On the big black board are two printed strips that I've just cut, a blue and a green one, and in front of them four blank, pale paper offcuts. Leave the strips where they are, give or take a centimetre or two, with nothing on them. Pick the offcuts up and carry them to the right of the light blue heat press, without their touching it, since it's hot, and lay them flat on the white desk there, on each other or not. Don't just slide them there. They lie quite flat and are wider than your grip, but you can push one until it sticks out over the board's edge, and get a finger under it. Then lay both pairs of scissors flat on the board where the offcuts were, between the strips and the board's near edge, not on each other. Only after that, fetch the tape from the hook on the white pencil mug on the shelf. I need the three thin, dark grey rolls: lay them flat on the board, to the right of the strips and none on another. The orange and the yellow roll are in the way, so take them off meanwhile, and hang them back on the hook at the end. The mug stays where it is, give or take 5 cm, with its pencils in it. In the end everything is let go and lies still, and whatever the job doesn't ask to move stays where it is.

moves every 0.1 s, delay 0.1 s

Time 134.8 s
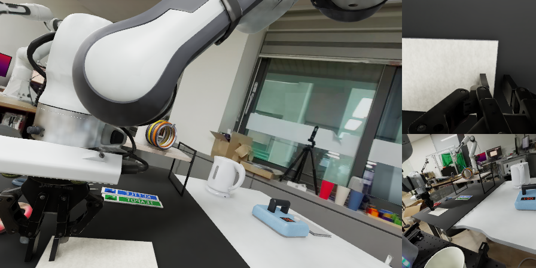C500 R458564322507600503409507460025e540418319

R540495516
R548493518
R552492517
R553491515
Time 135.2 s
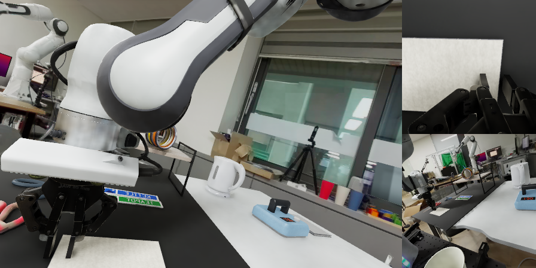C500 R464564326506600503408506462025e543416320

R552491513
R551490512
R550489512
R550488512
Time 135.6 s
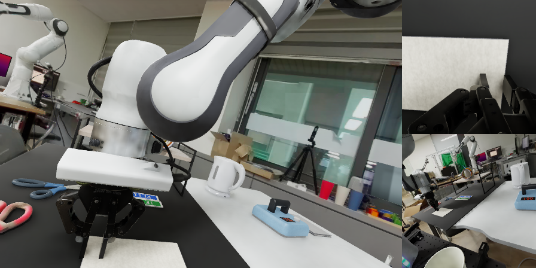C500 R474564331506600502408507462025e548412321

R549489512
R548489512
R547488512
R547487512
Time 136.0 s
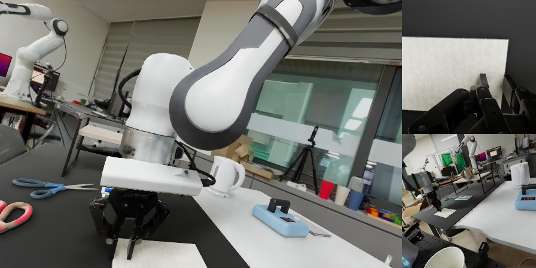C500 R485564336507600502408507462025e553409322

R547487512
R546489512
R546490512
R545492511
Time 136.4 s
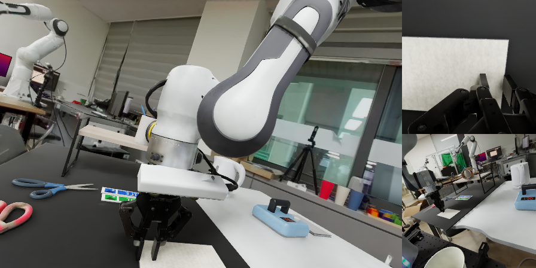C500 R495564340507600502408507462025e557406323

R546493511
R546493511
R547492510
R538491506
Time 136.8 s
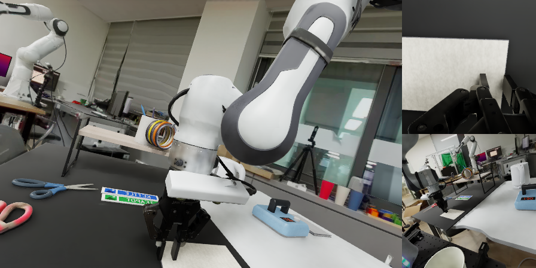C500 R505564345506600502408507461025e561404323

R535489505
R533488504
R531490504
R525492503
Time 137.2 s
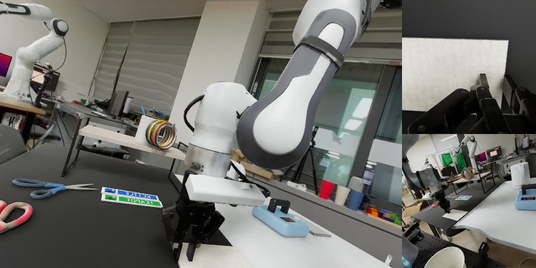C500 R512564348507600502408507461025e564403324

R523493503
R521493502
R522493501
R523493501
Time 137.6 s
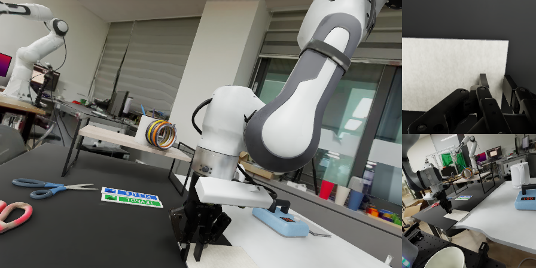C500 R515564349506600502408507461025e566402324

R522492501
R522492501
R522492501
R519492499
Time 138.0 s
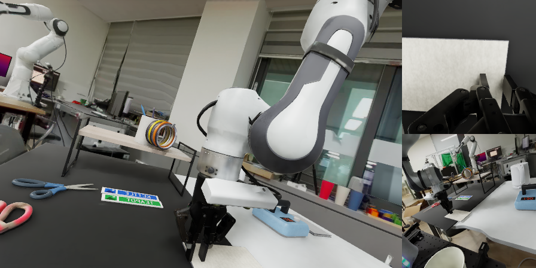C500 R518564350506600502408507461025e567402324

R516492498
R514491497
R513491497
R500500500500500500500
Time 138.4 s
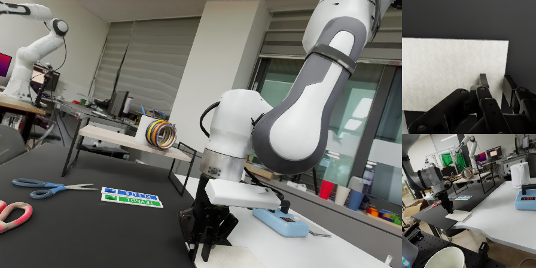C500 R520564351507600502408507461025e568402324

R500500500
R497500501
R497500500
R497500500
R497500500
R498500500
R498500500
R498501500
R498501500
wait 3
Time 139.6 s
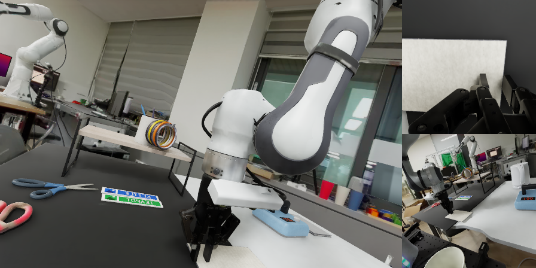C500 R520564351506600502408507461025e568401324

hold
hold
hold
hold
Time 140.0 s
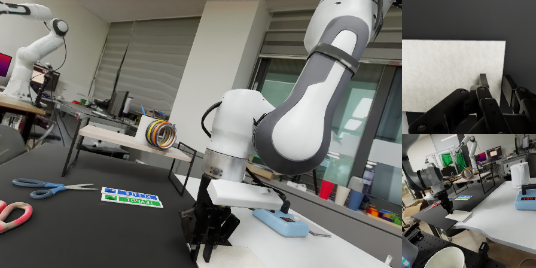C500 R520564351506600502408507461025e568401324

R500490501
R501479501
R512477505496499508500
R525476509493499514500
R540481513492499520500
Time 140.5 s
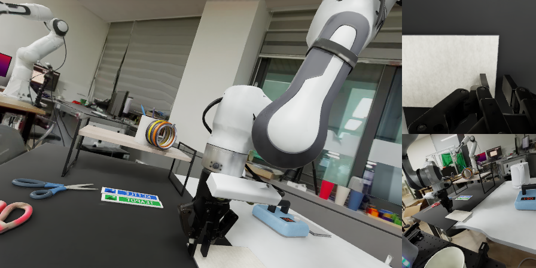C500 R518561351502600500408502462025e572400324

R548487514491499522500
R549491512491498524500
R544494510490498526500e615521525
R537495510489498530506e631535522
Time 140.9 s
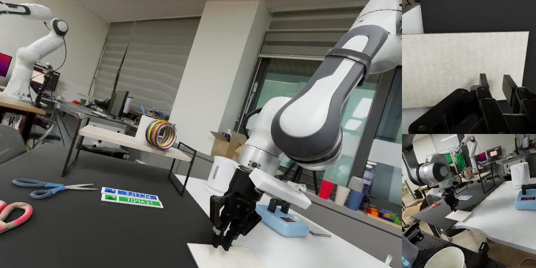C500 R531557357485598492409483463025e592400328

R533495512488499533506e643549514
R531494514488499535505e648561500
R527492515488499536500e644571486
R522489518489499537500
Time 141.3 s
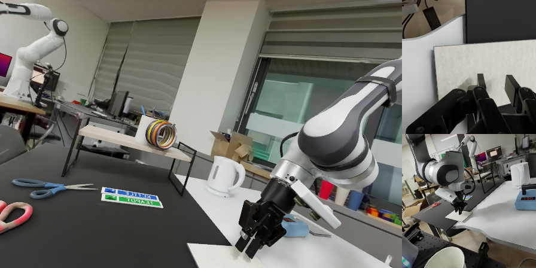C500 R546558360464591481415460466031e622408331

R517488520490499536500
R514486521491499534500
R512486521492499531500
R506486518494499525500
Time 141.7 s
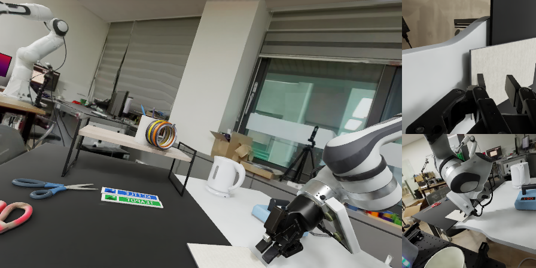C500 R557558364440574471430433474032e653426324

R502494514497499520500
R498500510498498515500
R498504507499498511500e508523504
R497501505499498509500e503515504
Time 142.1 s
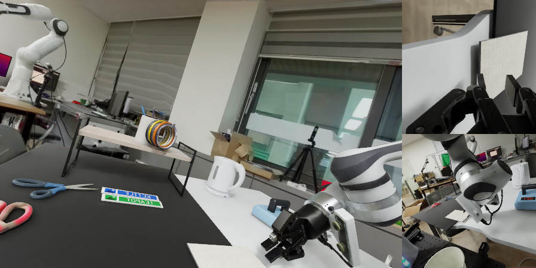C500 R560559367428562468442422478032e663439320

R498501504500498506500
R498501504500498504500
R498501503501498504500
R498501503501498504500
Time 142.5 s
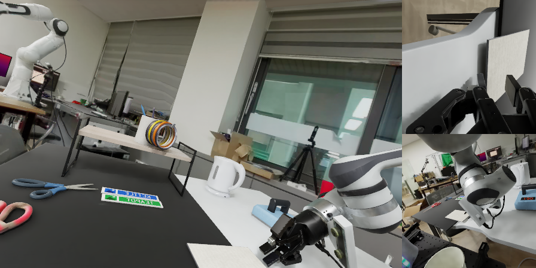C500 R559561368426560468444420479032e664443321

R498500503501498504500
R499500503501499503500
R499500503501499503500
R499500502501499503500
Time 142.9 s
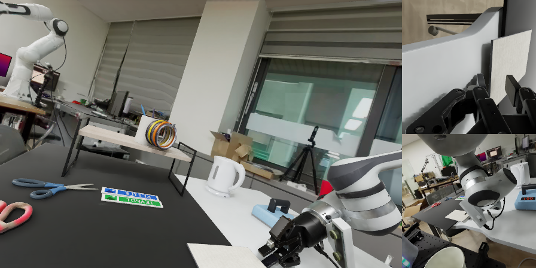C500 R559563368426559467445419479032e664445322

R499500502501499503500
R499500502501499503500
R499500502501499503500
R499500502501499503500
R499500502501499503500
R499500502501499503500
R499500502501499503500
R499500502501499503500
R499499502501499503500
R497499502501499503500
R495499501501499503500
R491499499501499503500
R488499498501499503500
R486499497501499503500
R485499496
R485499496
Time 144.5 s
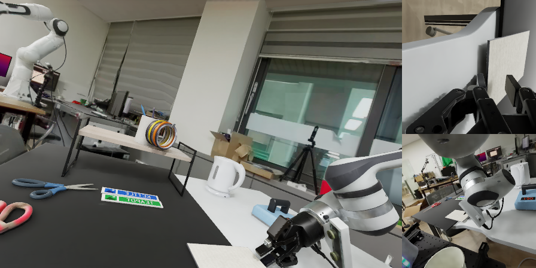C500 R557563367426558466446419478032e664445323

R485499496
R488499497
R490499497
R491499498
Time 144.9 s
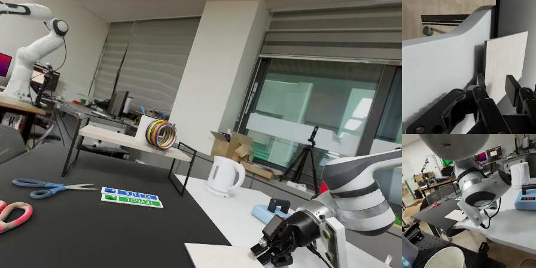C500 R553563366426557466447418478032e663446324

R493499499
R495499499
R496498500501501500496
R497497500
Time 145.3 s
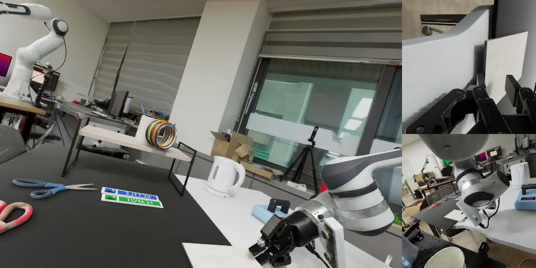C500 R552563365426557466447418478031e663446325

R497495500501501500477
R497492501501500501480
R498491501501500501475
R498490501501500501485
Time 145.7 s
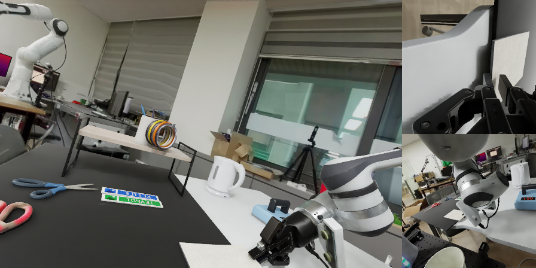C500 R552563365426558466447418478011e663446325

R498490501501500501493
R498490501501500501495
R498490501
R498490501
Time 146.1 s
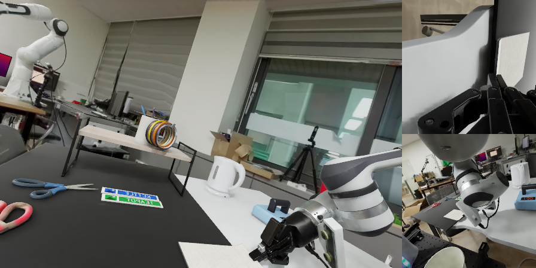C500 R552563365426557466447418478004e663446325

R499491501
R501493501
R503495500
R504497499
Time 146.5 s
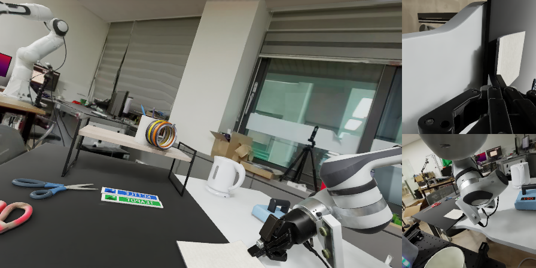C500 R550561365425557466448418478004e663446325

R504499498
R503500499
hold
hold
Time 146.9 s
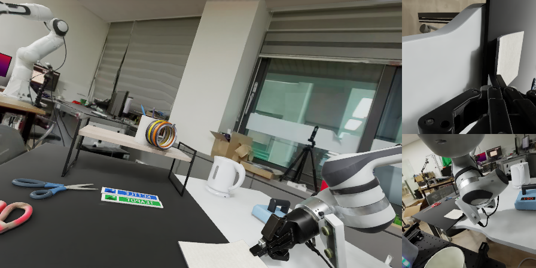C500 R551560365425557467448418478004e663445324

hold
hold
hold
R501490501
R504479502
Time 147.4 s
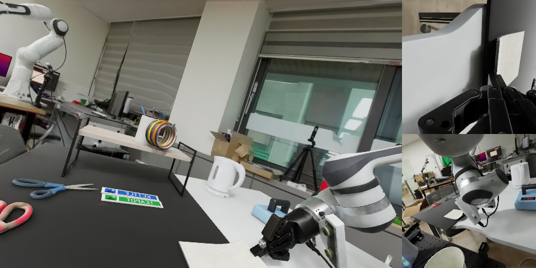C500 R552560365425557467448418477004e663444323

R511457504
R518440504
R524429504
R527426503499501497497
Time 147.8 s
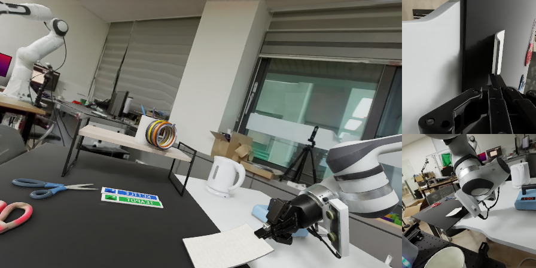C500 R553548368424555467450417476003e663438318

R530429506498503496498e492452452
R531433511498504496498e489457455
R533449519498506496498
R533463526498508497498
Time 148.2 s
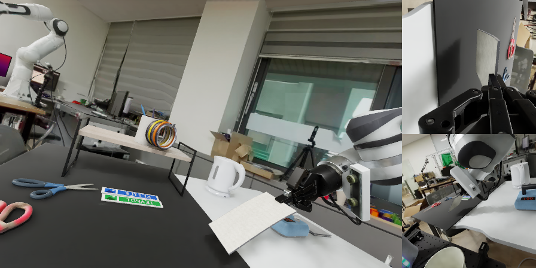C500 R560525371423556468449417476002e663426304

R534472533498509498498
R526481528498508499498
R527483532498509499498
R529483535498510499498
